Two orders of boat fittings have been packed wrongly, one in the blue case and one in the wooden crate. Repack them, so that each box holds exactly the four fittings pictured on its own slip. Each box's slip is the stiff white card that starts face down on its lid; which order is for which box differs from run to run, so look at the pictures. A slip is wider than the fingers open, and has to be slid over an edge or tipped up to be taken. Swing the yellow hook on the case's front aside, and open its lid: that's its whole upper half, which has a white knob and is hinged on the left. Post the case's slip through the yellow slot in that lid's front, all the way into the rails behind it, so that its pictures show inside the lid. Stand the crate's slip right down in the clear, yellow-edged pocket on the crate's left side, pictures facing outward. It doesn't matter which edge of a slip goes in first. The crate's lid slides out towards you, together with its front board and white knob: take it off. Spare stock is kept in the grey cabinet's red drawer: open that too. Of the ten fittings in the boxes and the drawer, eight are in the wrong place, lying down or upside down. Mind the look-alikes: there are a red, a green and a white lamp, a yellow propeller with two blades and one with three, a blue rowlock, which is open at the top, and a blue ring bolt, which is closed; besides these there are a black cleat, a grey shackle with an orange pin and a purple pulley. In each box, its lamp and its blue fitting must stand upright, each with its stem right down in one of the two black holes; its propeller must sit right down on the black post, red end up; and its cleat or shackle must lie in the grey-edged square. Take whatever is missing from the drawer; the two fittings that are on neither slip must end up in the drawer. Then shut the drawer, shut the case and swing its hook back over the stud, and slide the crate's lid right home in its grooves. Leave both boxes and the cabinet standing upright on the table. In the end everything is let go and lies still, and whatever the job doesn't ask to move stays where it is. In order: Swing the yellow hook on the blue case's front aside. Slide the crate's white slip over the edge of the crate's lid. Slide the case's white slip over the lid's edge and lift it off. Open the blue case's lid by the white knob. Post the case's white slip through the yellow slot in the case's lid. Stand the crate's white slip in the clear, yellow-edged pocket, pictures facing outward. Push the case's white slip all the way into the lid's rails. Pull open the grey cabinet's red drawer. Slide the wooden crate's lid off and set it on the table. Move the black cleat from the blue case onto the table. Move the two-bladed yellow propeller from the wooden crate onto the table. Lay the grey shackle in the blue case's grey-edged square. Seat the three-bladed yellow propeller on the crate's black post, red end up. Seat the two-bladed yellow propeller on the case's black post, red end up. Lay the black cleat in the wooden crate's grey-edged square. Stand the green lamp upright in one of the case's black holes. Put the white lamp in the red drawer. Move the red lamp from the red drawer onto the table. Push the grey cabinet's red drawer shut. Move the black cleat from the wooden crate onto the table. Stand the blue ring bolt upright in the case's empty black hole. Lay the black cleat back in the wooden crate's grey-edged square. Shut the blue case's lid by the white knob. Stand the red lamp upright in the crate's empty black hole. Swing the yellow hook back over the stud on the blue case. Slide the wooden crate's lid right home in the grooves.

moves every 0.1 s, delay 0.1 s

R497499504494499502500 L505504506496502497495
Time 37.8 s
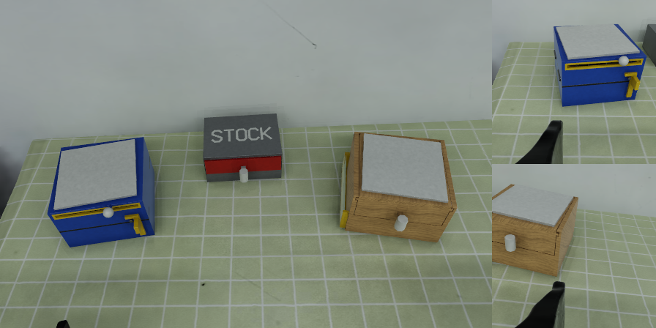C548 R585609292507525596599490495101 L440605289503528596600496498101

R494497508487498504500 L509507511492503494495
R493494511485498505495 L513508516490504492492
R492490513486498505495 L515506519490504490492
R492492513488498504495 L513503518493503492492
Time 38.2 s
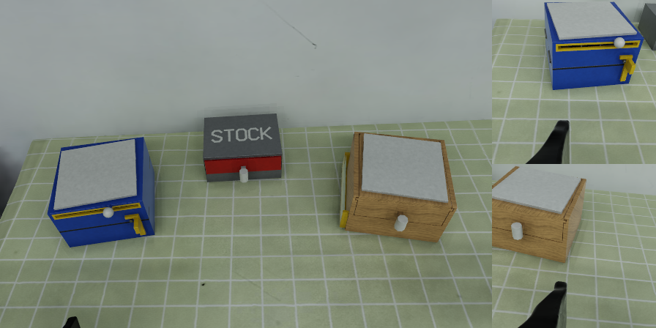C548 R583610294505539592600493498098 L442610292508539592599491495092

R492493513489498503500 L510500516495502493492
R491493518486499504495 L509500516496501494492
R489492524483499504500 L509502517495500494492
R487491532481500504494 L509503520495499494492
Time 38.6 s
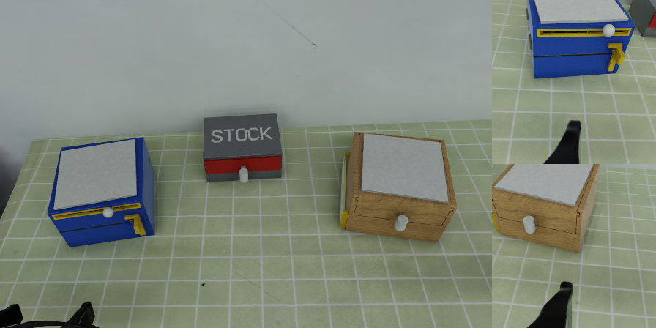C548 R580608298500553585600498501092 L445612297513547587599485494079

R487491536481501502495 L509504522496498494492
R487494542481502501493 L510505526496497495492
R486496545481503501495 L511506529496497496492
R485499550482504500493 L512509534496495498492
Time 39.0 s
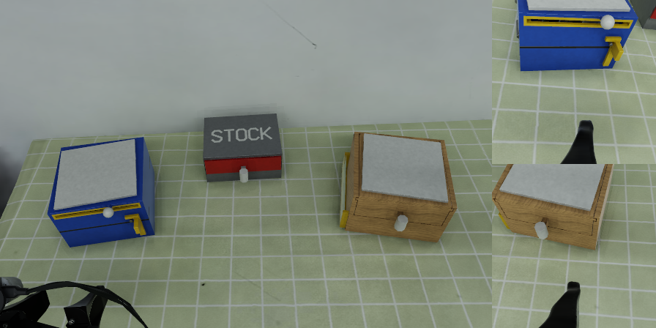C548 R576606307499569572600502500085 L447615302515552584598480495069

R484500553483506499495 L512512536497494501492
R483501557485508498492 L510515539499492504492
R483503559485509497494 L509517540500492506492
R485501552490508497494 L510517541502492509492
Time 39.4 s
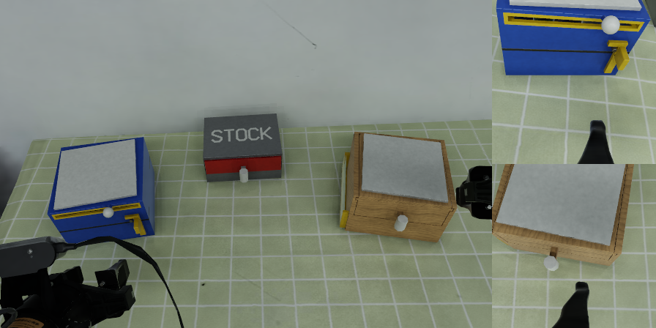C548 R569608327503584554600501493075 L452622315509559581598481503055

R488501543492507498500 L510518540504491510492
R494501525496504498500 L509516537507491511492
R499499512498502498500 L507514534508491512492
R501499504 L504507522506494509492
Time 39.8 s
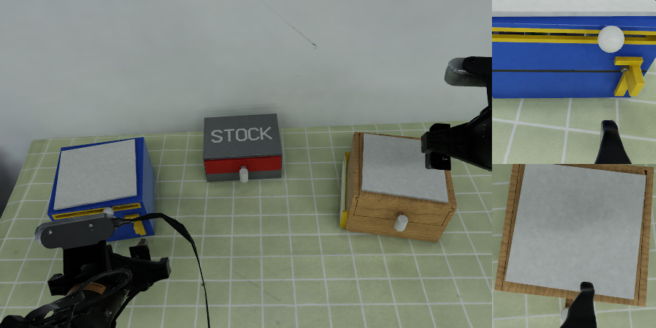C548 R565609339508589546599499486070 L456630327496557582599492510043

R501498503 L501502512504496505492
R501498503 L499499504502498502492
R501498503 L500499502501499501492
R500498502 L500498501501500500492
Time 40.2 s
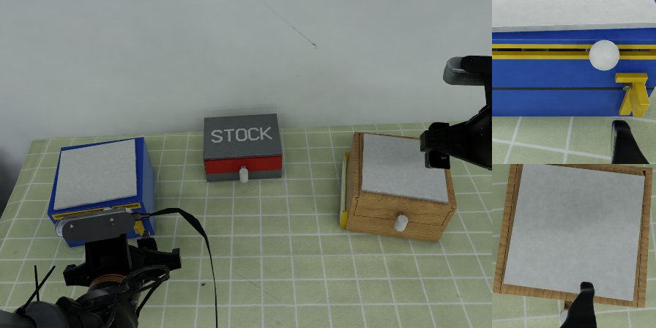C548 R565609339509589545599498486070 L456631331490554584599497514030

L501499501501500500493
hold
hold
hold
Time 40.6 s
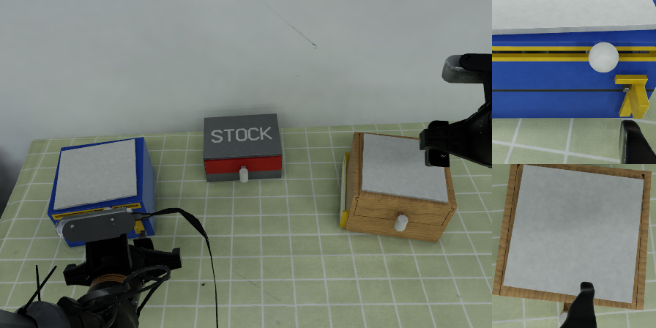C548 R565608340509589546599497486070 L456631332489553584599498514022

hold
R489506511499502498500 L499503507
R477512521497504495500 L499506513
R465519533498507492500 L498509517
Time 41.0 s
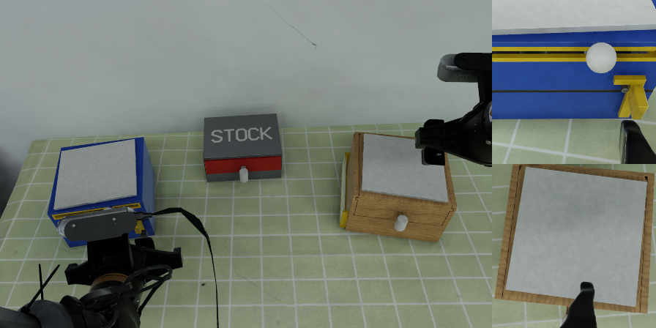C548 R563609342511589545599495485070 L457632332489553584599498514022

R459523538500509489500 L497510519
R465521533502509490500 L497507513
R472516526504508491500 L498503507
R486508514503505495500 L499500503
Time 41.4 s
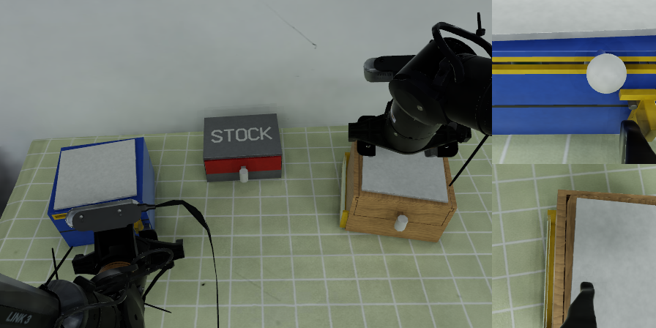C548 R550617354524587543596484478070 L456635337489554584599498514022

R496502506502503498500 L498499501
R502499501 L498499501
R502498500 L498499501
R502498500 L499499501501499500495
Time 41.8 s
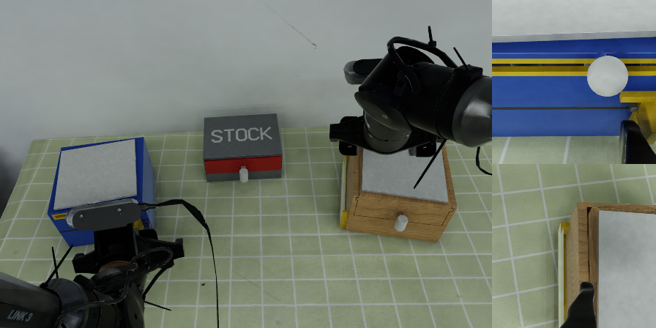C548 R547619356528585544595482475070 L456635338489553584599498514022

R503498500 L499500500501499500495
R502498500 L500500500500500500490
R502498500 L499500500500500500491
R502499500 L500501499500500500493
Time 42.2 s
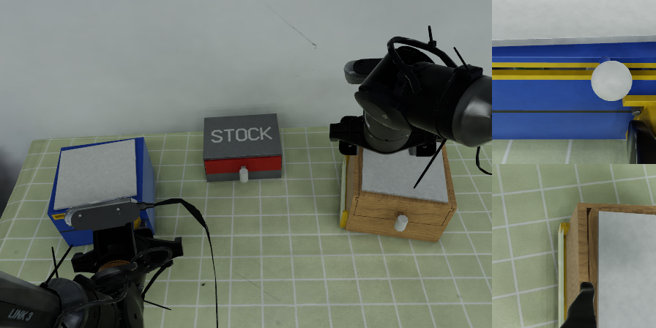C548 R547619356528585545595482475070 L456634338489553584599498514011

L501501499500500500495
L500501499499500500495
L500501499499500500495
L500501499500500500495
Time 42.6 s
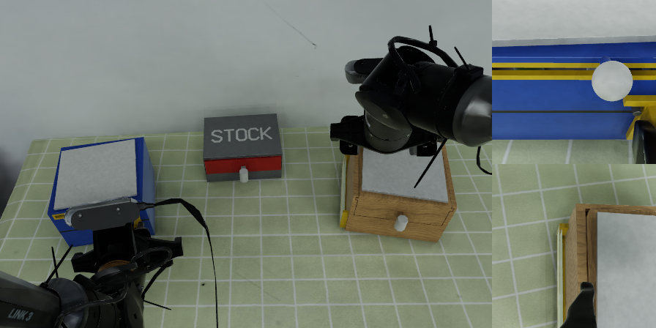C548 R547619356528585545595482475070 L456634338489553584599498514007

R500505500 L500501499500500500505
R500512500
R500518500
R499522500
R498518500 L501501500499500507500
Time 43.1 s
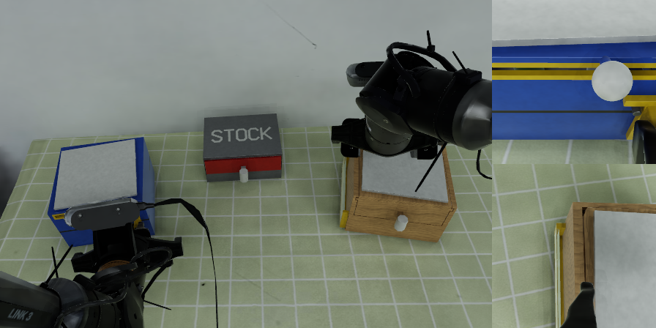C548 R548621356528585545595482474070 L456634338489553584599498514007

R498514500 L503501500497499514500
R498510500 L506501501496500521500
R498508500 L506501501496499524500
R498508500 L506502500496499524500
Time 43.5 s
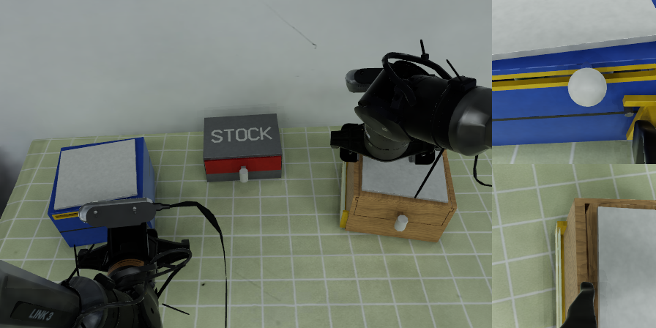C548 R548623356528585545595482473070 L457635338483552584599509514007

R499508500 L505502501496499524500
R503507499 L505502501496499523500
R507505498 L504502500496499523500
R511503498 L502502500497500515500
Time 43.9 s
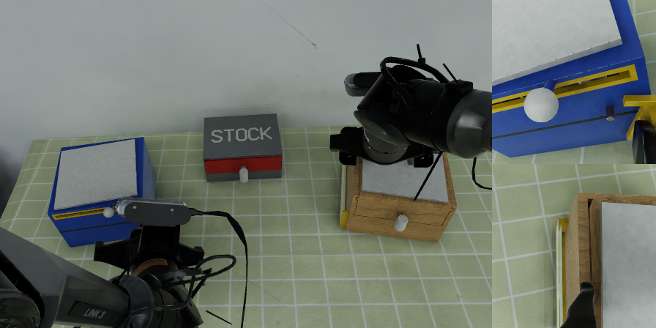C548 R548625356528585544595482474070 L459636338468548581591539513007

R512499498 L501501500498500508500
R517498497 L499500500499499503500
R521498495 L500500500
R522498495
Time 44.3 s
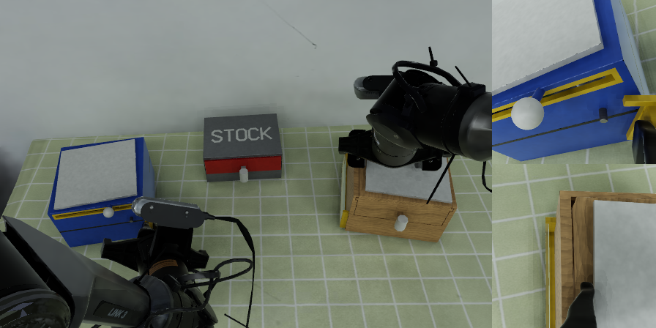C548 R551626356527585545595483474070 L460636339463546581587547513007

R523498495
R522498495 L499500500499500501516
R522498495 L499500500500500500516
R515498496 L500500500500500500509
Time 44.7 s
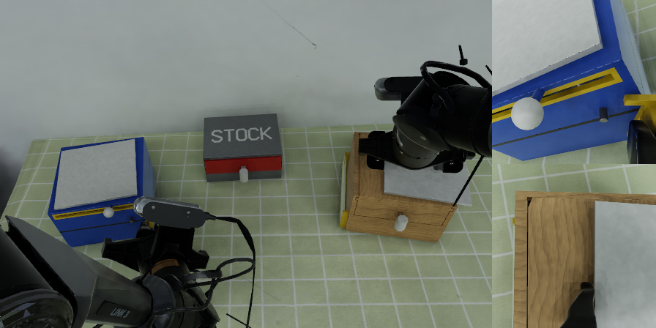C548 R558626355528585545595483473070 L460636339463547580587548513017

R509498497
R504498498 L505494491
R503498498 L510489482
R502498498 L528479491503509491500
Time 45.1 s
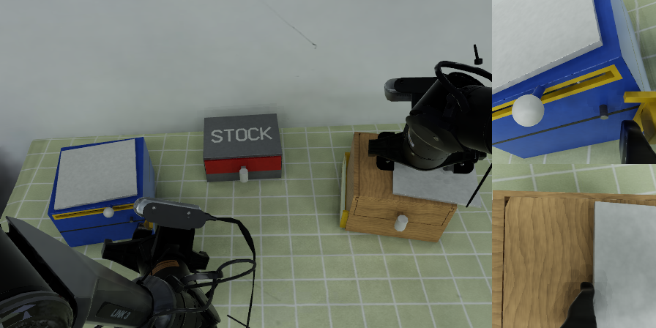C548 R561626354528585545595483474070 L460636337462547580587548513022

R501498499 L542472506505518483500
R499490499 L550467519505524474510
R498483500 L555466524503528470510
R496478501 L542467522497525468513
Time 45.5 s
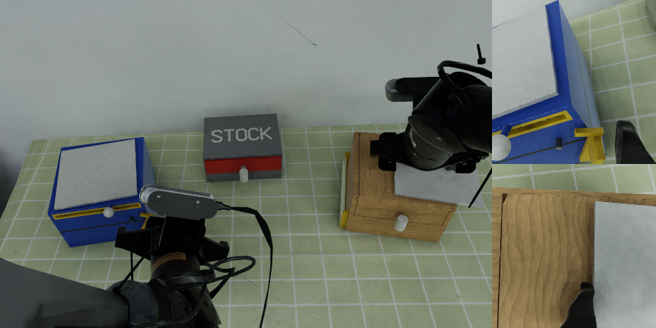C548 R561625354528585544595482475070 L472627339485547587595530500029

R493475502 L532468520493522468508
R493481502 L512473514486514472512
R494488501 L495479508481508477508
R494493501 L482487502478502485509
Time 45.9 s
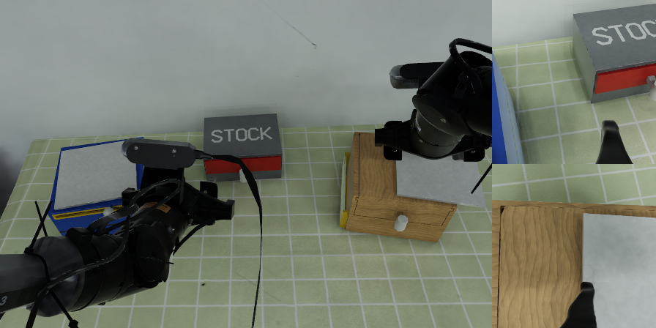C548 R562620354530585544595480474070 L479617347520553582598494481045

R494495502 L475492497478497490506
R494495502 L474494494480496496509
R493495502 L477495493485494500507
R494496501 L470494493484492503500
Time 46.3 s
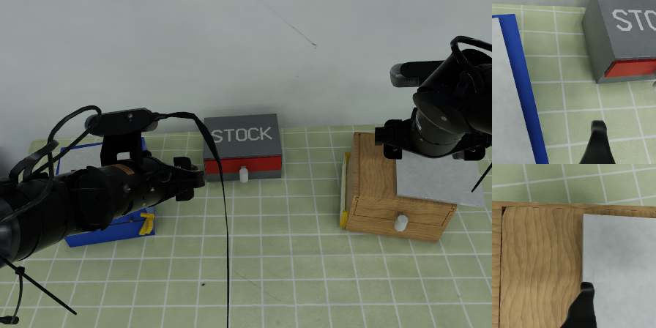C548 R562619354529585544595481474070 L472615347525568569597477488057

R496497501 L458487492484486509508
R498499500 L449479490482482514508
L454475490487483516507
L460473492492485517500
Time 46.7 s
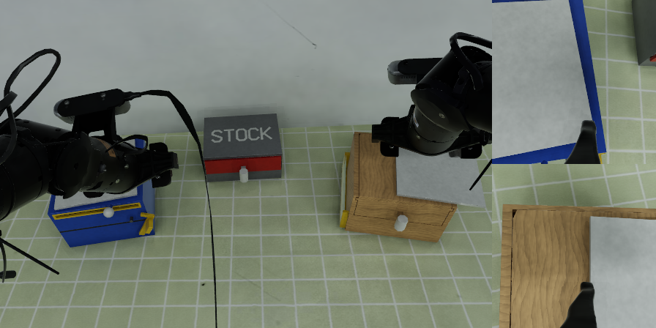C548 R560618354528585544595482474070 L460611346509581558599484506067

L475482494497491512500
L486489496499495507500
L495494497500499503500
L498494498
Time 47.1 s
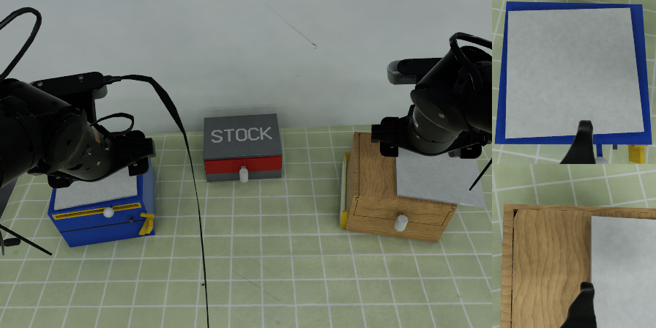C548 R560618354528585544595482474070 L452607345494584554599496517069

L499494498
L499494498
L499496499
L499497499
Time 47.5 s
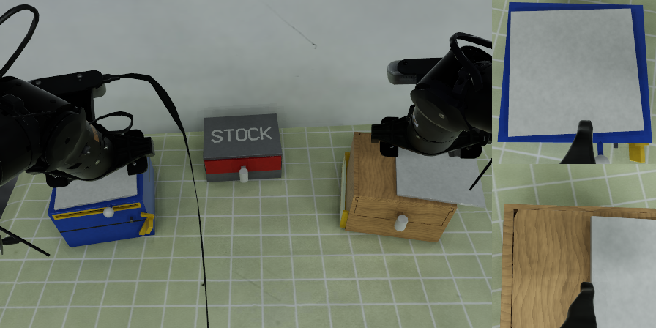C548 R560618354528585544595482474070 L452606345494584554599497517069

hold
hold
hold
hold
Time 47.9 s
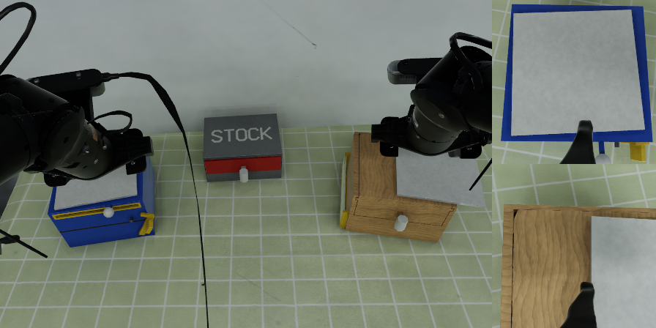C548 R560618354528585544595482474070 L452606344493584554599497517069

hold
R486502509504502509500 L487507508498499498500
R471504518509503519500 L473513516497499495500
R452504527514504530495 L457521525497498491500
R441504532516505537495 L450526531498497487500
R436504529515506541493 L456523529501497488500
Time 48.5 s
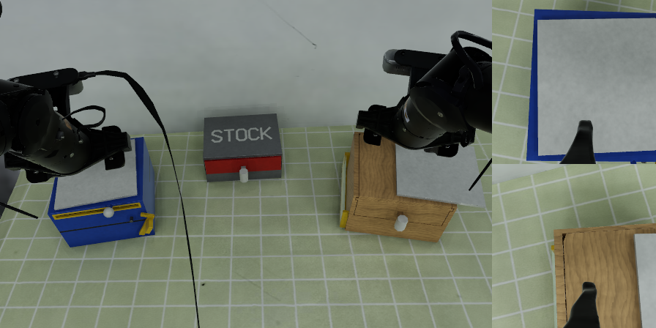C548 R550617360512584553595506470067 L442609349497586551598493518069

R434504525513506543495 L465517525503498490500
R434503517511505542493 L480510516503498494500
R434501512510504541495 L491505510502499496500
R441502505507503535494 L496502506
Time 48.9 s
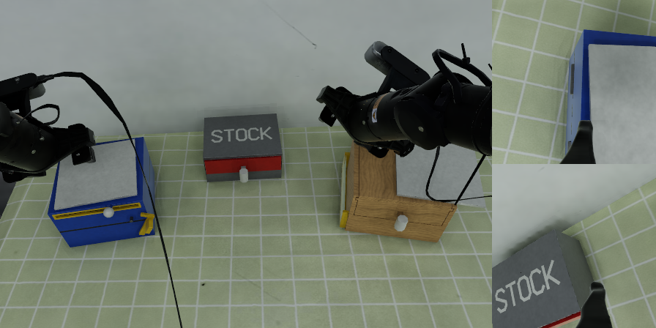C548 R528615368479572566579553467058 L431614355504586551597484520069

R448504501505502529500 L498502504
R456506497503501523495 L498502503
R461508495502500521500 L497503503
R449512486501496523492 L497509503
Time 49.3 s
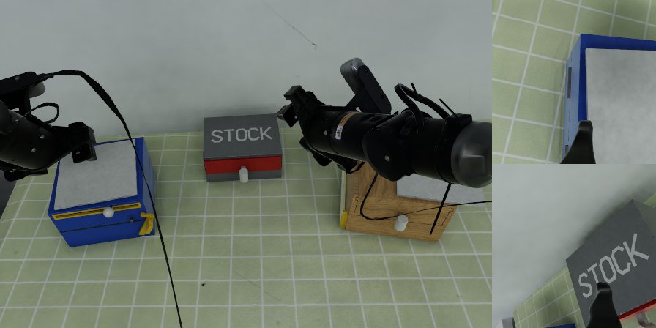C548 R511613368460558571556577469052 L431614355505585552597483519069

R436516478502494525493 L498514502
R427520470503491525492 L499518501
R426522467504490523493 L500521499
R431521469507490524492 L500516498
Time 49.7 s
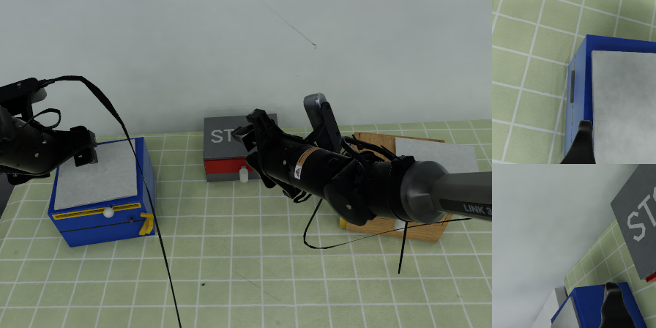C548 R490616360441543568535590474041 L430618357505585553596482520069

R434519472510490524492 L500509498
R449511482513492525492 L500504498
R462502491516495524492 L500503498
R480496499512498517495 L500503498
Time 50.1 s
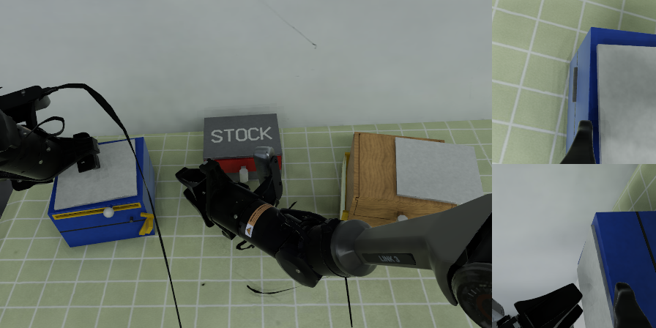C548 R469623349425520563514598485029 L430620357505585553596482520069

R493495503507500510500 L500503498
R500496504504501504500 L500503498
R501497503502501502500 L500502499
R502500503
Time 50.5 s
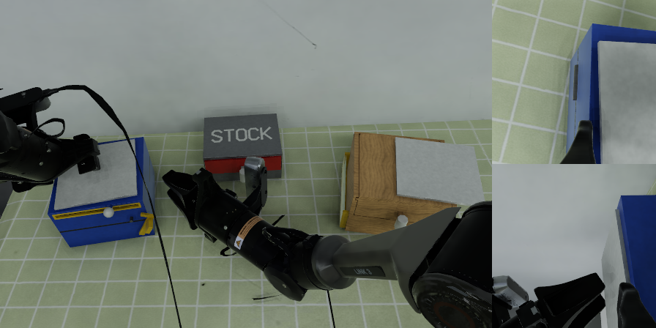C548 R465621349423507563503600492026 L430621356505585552596482520069

R502500503
R501500503
R501501502
R501501502
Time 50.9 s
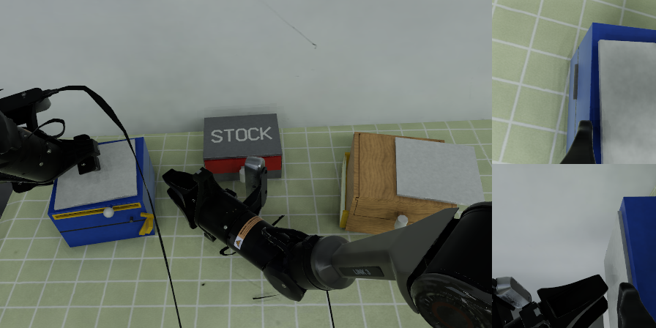C548 R465621349423506563502600493026 L430621356505585552596482520069

hold
hold
hold
hold
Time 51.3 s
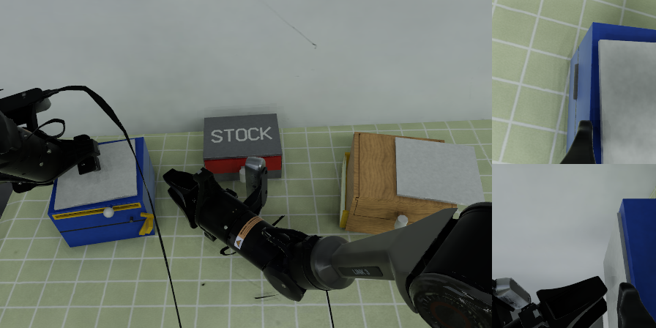C548 R465622349423506563502600493026 L430621356505585552596482520069

L504500500
L508500501
L512500502
L515500502
L519500502
L521499503
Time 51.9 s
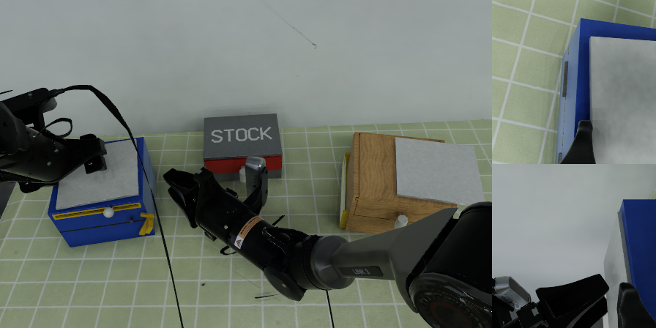C548 R465621350423506564502600493026 L433621356505585552596481521069

L522499504
L523498505
L523498505
L523498505
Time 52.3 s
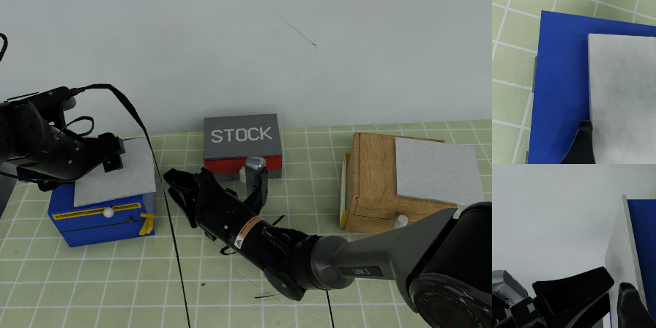C548 R465621350423506564502600493026 L440621357505585552596481521069

L516498503
L509498502
L504498502
L503498502
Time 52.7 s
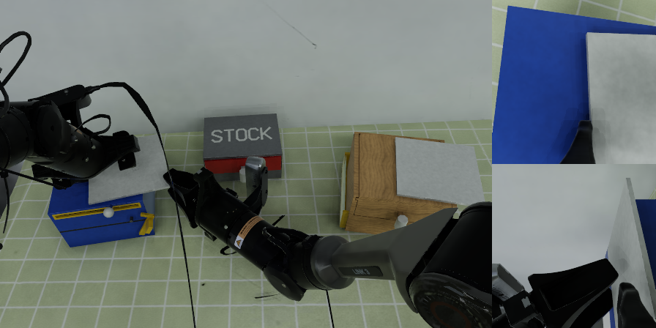C548 R465621350423506564502600493026 L444622358505585552596481521069

L503498502
L503498502
L501491501
L499483499
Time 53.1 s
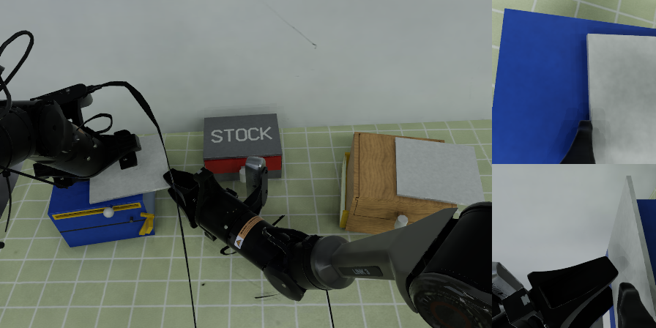C548 R465621350423506564502600493026 L444621358505585552596482521069

L497479498
L496476497
L498486488505502500495
L502497478509503500495
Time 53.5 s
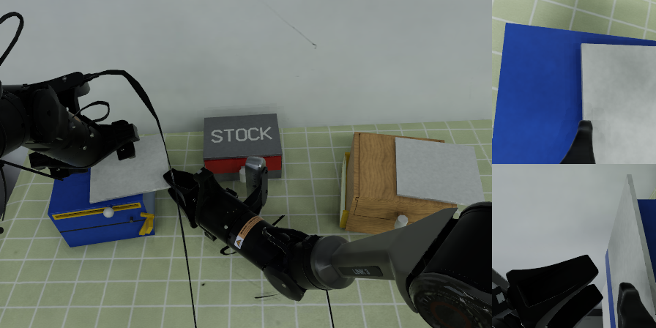C548 R465621350423506564502600493026 L445616358505585552596482520068

L506502469514506502492
L509501466517508503492
L512497466521510505492
L513496467524511506492
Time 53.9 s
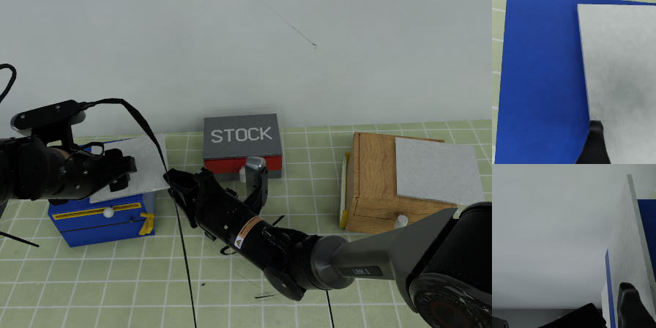C548 R465621350423506564502600493026 L446618347507578562598483511057

L508498469525510508492
L504501471525509511492
L496501475523505511492
L491501477520502509492
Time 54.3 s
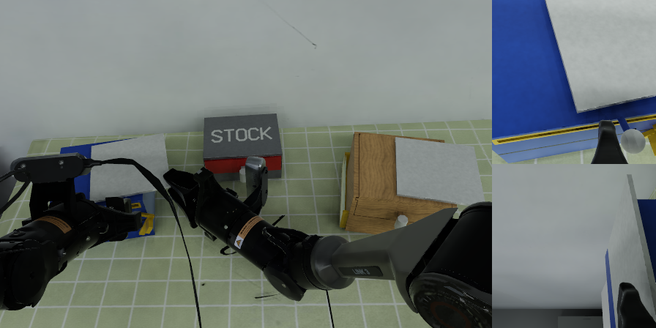C548 R465621350423506564502600493026 L450619336509561578599491495045

L492497487513500506492
L496495494508500503492
L498494499504500501495
L498496499
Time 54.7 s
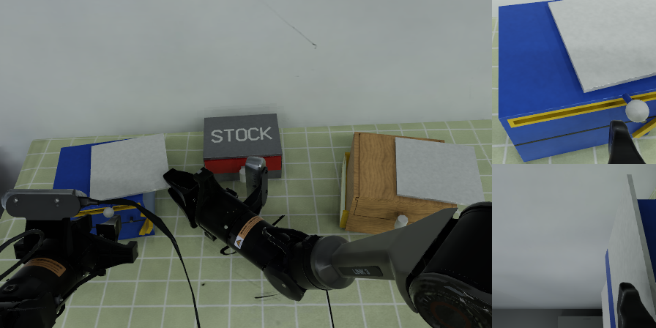C548 R465621350423506564502600493026 L449620331507551586600498493034

L498497498
L497497498
L498498499
hold
